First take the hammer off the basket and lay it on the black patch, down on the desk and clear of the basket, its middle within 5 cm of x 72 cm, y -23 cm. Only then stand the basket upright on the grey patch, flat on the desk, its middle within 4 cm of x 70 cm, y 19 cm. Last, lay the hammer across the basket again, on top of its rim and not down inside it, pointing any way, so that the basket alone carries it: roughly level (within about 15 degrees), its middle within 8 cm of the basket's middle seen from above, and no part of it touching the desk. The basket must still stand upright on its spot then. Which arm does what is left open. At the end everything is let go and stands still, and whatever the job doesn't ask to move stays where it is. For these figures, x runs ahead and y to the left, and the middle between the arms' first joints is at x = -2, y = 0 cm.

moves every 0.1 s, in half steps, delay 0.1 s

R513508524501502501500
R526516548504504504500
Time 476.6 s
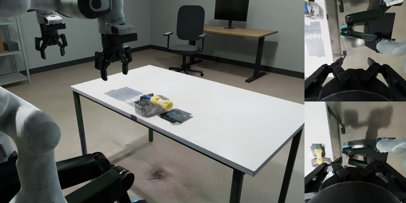C522 R464573482500600502430502429085e381516395 L378574566501600500429501430085e292516482

R539526571506506506500
R548534591506508508500
R551538600506510511500
R553538604504510513500
R551536605504510513500
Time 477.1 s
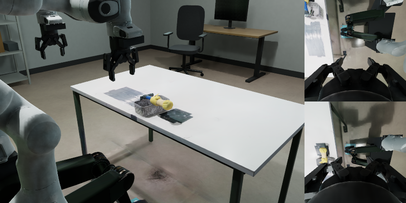C522 R471577492500600506428504431085e387512401 L378574566501600500429501430085e292516482

R550534607506510511500
R535524581504508510500
R534524580506508508500
R535526584506508508500
R540528594509508508500
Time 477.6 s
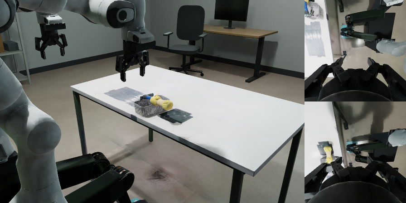C522 R479582505496599509425503434085e399508413 L378574566501600500429501430085e292516482

R531524577506508508500
R535528581506508508500
R538530587506508508500
R543532597507510510500
R532526579506508508500
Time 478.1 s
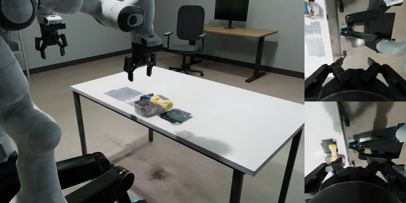C522 R485586517493599513422503437085e407507422 L378574566501600500429501430085e292516482

R535528581506508508500
R538530587506508508500
R544530595509510508500
R535526579507508507500
R537530583506508508500
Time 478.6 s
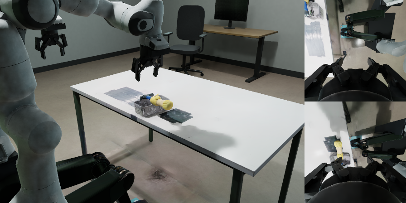C522 R492590529490598517420502440085e417508432 L378574566501600500429501430085e292516482

R538530587506508508500
R540530591507508507500
R544532595507510507500
R541532593507510507500
R538530584506508508500
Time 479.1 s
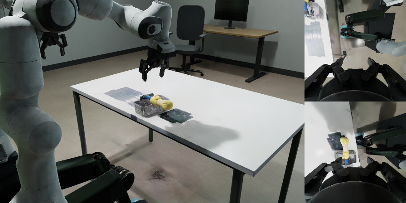C522 R499594541488597520418502443085e425511442 L378574566501600500429501430085e292516482

R531526574506506508500
R527520565506506506500
R521516553506506506500
R516512546506506506500
R511510538504506504500
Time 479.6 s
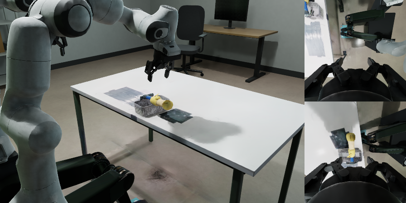C522 R504598551486597522416501446085e432516450 L378574566501600500429501430085e292516482

R509510537504504504500
R508512535503504506500
R508512535503504506500
R508514535503504506500
R505512530503504506500
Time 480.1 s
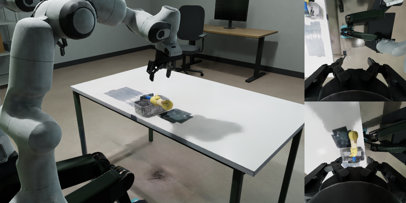C522 R506598554486596523416501446085e434517452 L378574566501600500429501430085e292516482

R502510524503504506500
R499508521503504506500
R499506518
R497506517
R499506516
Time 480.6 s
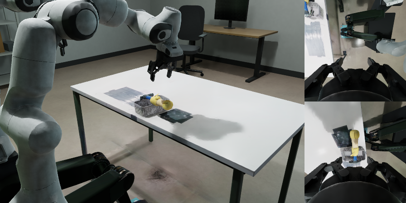C522 R507599556486596524415501447085e435518453 L378574566501600500429501430085e292516482

R499506513
R499506510
R500504506
hold
hold
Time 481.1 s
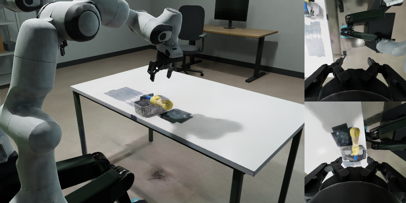C522 R507600558484596525415500448085e436519454 L378574566501600500429501430085e292516482

R499496496
R499496496
R499498496
R497498494
R497498494
R499498496
R499498496
R499498496
R499498496
R499498496
R499498496
R499498496
R499498496
R497498497
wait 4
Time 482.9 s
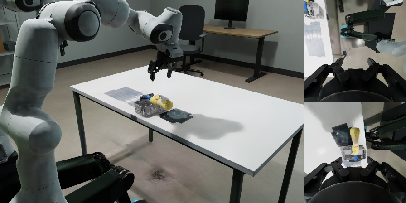C522 R507599558484595525415500448085e436519454 L378574566501600500429501430085e292516482

hold
R488522516499498499475
R475540532499498499475
R467558549499496499476
R466572564500498497491
R476572565
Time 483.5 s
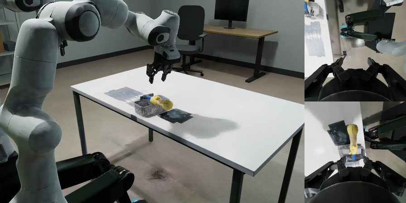C522 R502603560483595524415498447060e436520455 L378574566501600500429501430085e292516482

R480578567501498496500
R483582567
R488572561
R492572554
R497568547
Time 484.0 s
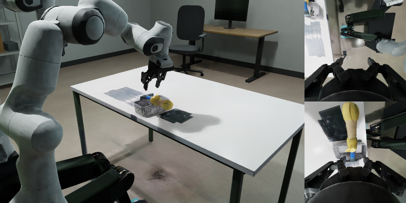C522 R495615568482595524416498445060e437523461 L378574566501600500429501430085e292516482

R501562540
R505548532
R506544528
R506538528
R506538528
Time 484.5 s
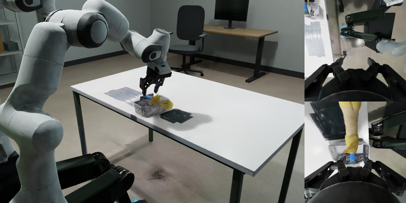C522 R494623572482596523416498445060e439526464 L378574566501600500429501430085e292516482

R505536527
R505534527
R506534525
R506534525
R506534525
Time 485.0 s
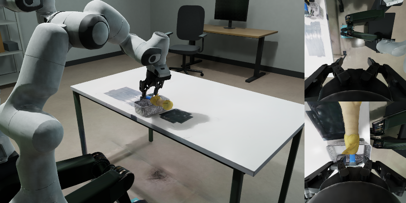C522 R493627573482596523416498445060e439527466 L378574566501600500429501430085e292516482

R506530525
R505526524
R506520523
R506516523
R507516521
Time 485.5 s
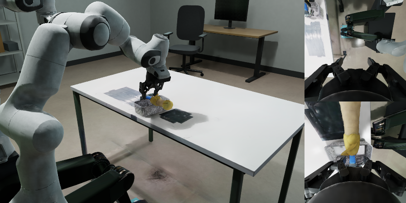C522 R493629573482596523416498445060e440528466 L378574566501600500429501430085e292516482

R507516521
R506516520
R506512514
R507506510
R509498506
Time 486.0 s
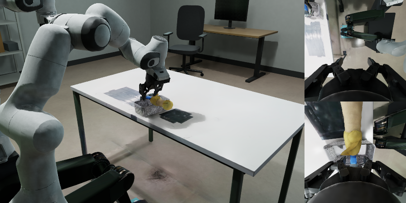C522 R493631575484596524416500446060e440529468 L378574566501600500429501430085e292516482

R509494503
R506494500
R501496499
hold
R496502496
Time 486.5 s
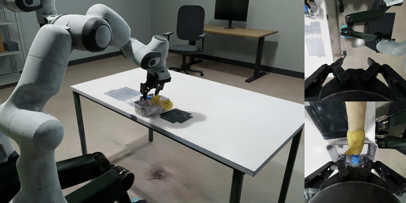C522 R494630576485596525416501446060e440530468 L378574566501600500429501430085e292516482

R496502496
R497502494
R499500496
hold
hold
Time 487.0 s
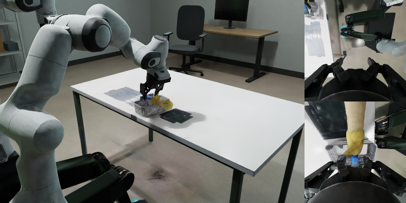C522 R494631576484596525416500446060e440530468 L378574566501600500429501430085e292516482

hold
hold
R500498500500498500460 L500500500500500500460
R500498500500498500460 L500500500500500500460
R500498500500498500460 L500500500500500500461
R500500500500500500460 L500500500500500500475
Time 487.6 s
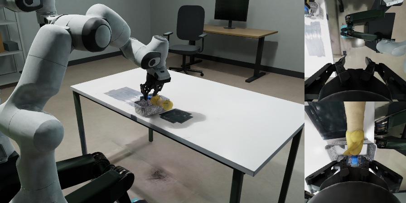C522 R494631576484596524416500446029e440530468 L378574566501600500429501430054e292516482

R500500500500500500471 L500500500500500500491
R500500500500500500476
R500500500500500500476
R500500500500500500476
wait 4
R501480499
R501458499
R517432497500510500490
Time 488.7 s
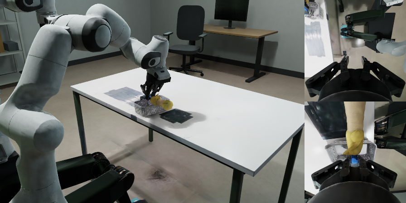C522 R493630576483596524416499445023e440530468 L378574566501600500429501430045e292516482

R532408495501520499490
R532416492501520499490
R544434487500528497490 L528510505500490500500
R552456481500538497490 L555518512497480500500
R555472481500540497490 L582528516497470500500
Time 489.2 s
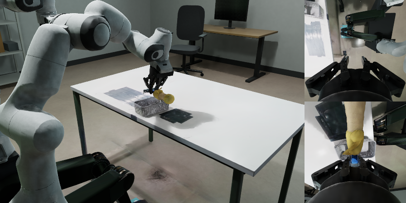C522 R500621576486596526409499458023e440529467 L379574567502600501431502428045e294515484

R558480483500540497490 L602536521493466502500
R555482489501538496490 L611538524492466503500
R540482497503528494490 L587530523492474503500
R540482499503526494490 L584528525493474502500
R542484502503528494490 L587528525493470502500
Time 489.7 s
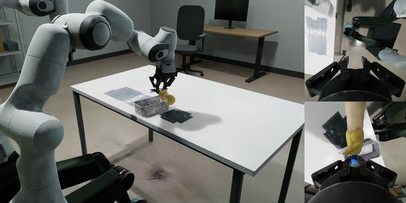C522 R508621572491596527403497476023e441529466 L393579568501600500443501418045e302511490

R550486501503532494490 L595528525494466500500
R542488502503526494490 L581524520494472500500
R547488503503526494490 L585526521493472499500
R548488505503528494490 L589528523492470500500
R554488505501532493490 L599530524493466499500
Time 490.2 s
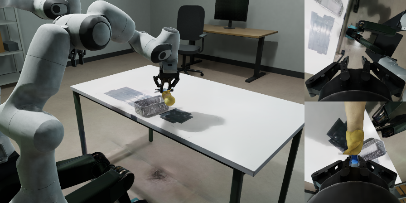C522 R515620570495596528400497494023e441529466 L407584572501600499460499408045e313508499

R545488508501526493490 L584526520493474499500
R547488506501526493490 L588530521493472499500
R551488505501528493490 L591530521492470500500
R558488503501532493490 L599532524492466500500
R550488503501526493490 L584526520493474499500
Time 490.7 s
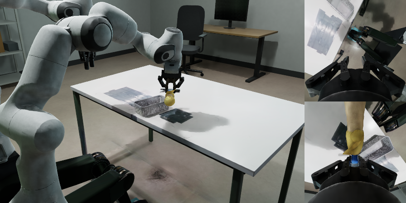C522 R521621570499596528401496510023e442531468 L420588574501600497475497403045e322507507

R551488505501526493490 L589530523493472499500
R552488503500528492490 L591532524494470500500
R558488503501532490490 L599532527494466500500
R550488503501524490490 L582528524494474500500
R551490505501526490490 L587530525496474501500
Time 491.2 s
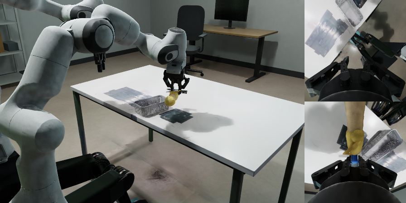C522 R528621568504596528404496527023e444533469 L434592576503600494494494400045e332508517

R554494502500528492490 L590532528497472503500
R559494502500532492490 L600534529499468501500
R551494502500524492490 L584530523499476501500
R547514503500520492490 L587532523499474501500
R540532505500518492490 L591534524497472503500
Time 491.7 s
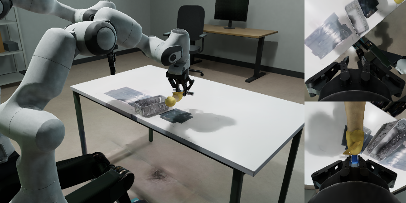C522 R535622567508596526409497541023e445536471 L448597579504600492511492401045e342512526

R540550505500518492490 L601534528499468501500
R534540505500514492490 L585530524499476501500
R527540507500510492490 L588532524499474501500
R521538510503506491490 L590534525497472503500
R517538508503504491490 L595534528497468503500
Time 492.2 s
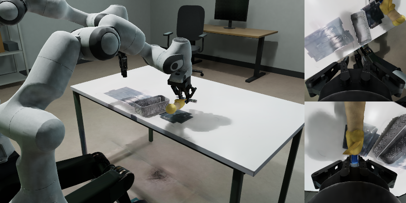C522 R538633567511596524413498548023e448540474 L462601582505599491527490404045e353519534

R514540508503502491490 L600536529497468503500
R511538508503502494490 L595538528497470506500
R510530507503502494490 L584534525497472506500
R509520508506502494490 L571530524497476506500
R509508511506502494490 L557524522499480504500
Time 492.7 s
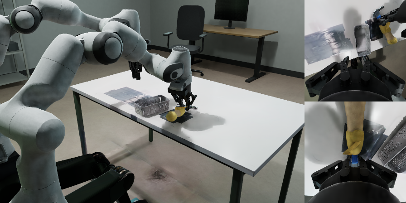C522 R539643566512597523413500549023e449544476 L478607585508599489546487412045e365529541

R507500510507502496490 L546518519500484506500
R504496510507502496490 L536514518501488504500
R504494510507502496490 L529512514501490504500
R504496510506502497490 L524512512501492504500
R503500508506502497490 L521512512501492504500
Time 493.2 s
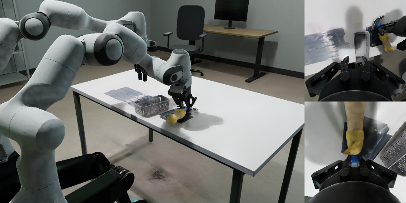C522 R540645567513596523413500549023e449546477 L485608587508599489552486416045e370535543

R503502508506502497490 L521512512501492504500
R503506508506502497490 L523514511501490504500
R503504508506502497490 L519514510502492507500
R503504508506500497490 L513512510503494506500
R503504508506500497490 L509510508503496506500
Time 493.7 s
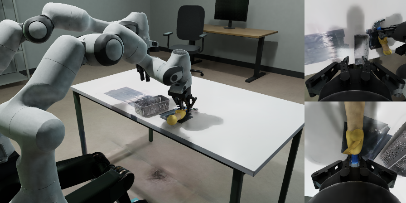C522 R540645567513596523413500549023e449546477 L488609587509599489555486418045e373538544

R503504508506502497490 L506510508
R503504508506500497490 L503508508
R503504508506500497490 L502508507
R502504507 L503508506
R500504503 L503506503
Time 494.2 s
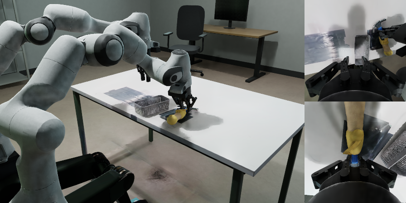C522 R540645568515596524413501549023e449546477 L488610588507599490556488418045e374540544

L503504500
R497504497
R499504496
R499504496
R497504494
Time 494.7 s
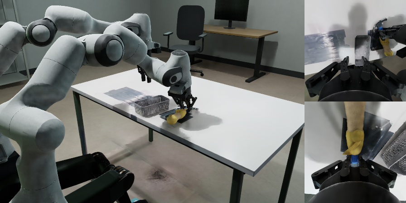C522 R541645568515596525413500550023e450546477 L489611588506599490557488419045e375541544

R497504494
R497504494
R497504494
R497504494
R497504494
R497504494
R497504494
R497504494
R497504494
R497502494
R497502494
R497502494
R497504494
R497502494499500501536 L500526497
R497502494499500501536 L500552494
R497502494499500501536 L504580493
R497500497499498501528 L508598494500498497500
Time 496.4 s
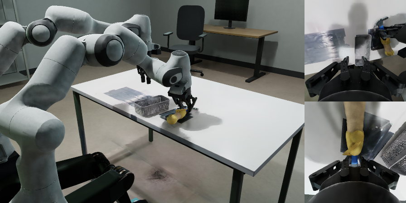C522 R540647568514596525413500550044e450546477 L488615587505599490557489419045e376542544

R501494501500498500516 L511588497
R503490503 L514588497
R503490503 L517586497
R500470497 L520578497
R496450493 L520574497
